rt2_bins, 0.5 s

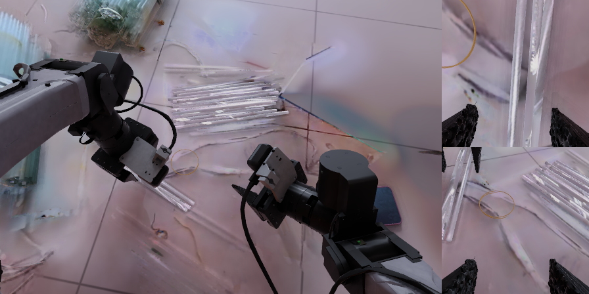R 288 -72 90, 56 65 -51, 79 -61 8, 55. L 334 135 36, -10 -19 -98, -83 56 -2, 56. Camera 122 -7 581, 42 -3 -91, -3 -100 2

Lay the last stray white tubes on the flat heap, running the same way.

0 128 128 128 128 128 128 108 128 128 118 127 128 128 102
